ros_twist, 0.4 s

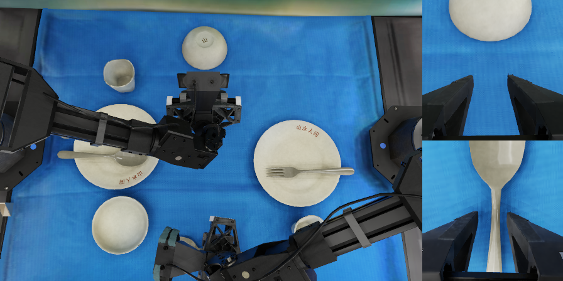R -228 -6 22, 2 18 -98, 99 -14 -1, 24. L 128 12 69, 83 0 -56, 1 -100 1, 29. Camera -137 6 678, 24 -2 -97, 1 -100 2

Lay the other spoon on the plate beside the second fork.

right_twist: {linear: {x: -0.001, y: 0.000, z: -0.001}, angular: {x: 0.00, y: 0.01, z: -0.01}}
right_gripper: {position: 0.000}
left_twist: {linear: {x: 0.000, y: 0.000, z: 0.000}, angular: {x: 0.00, y: 0.00, z: 0.00}}
left_gripper: {position: 0.030}
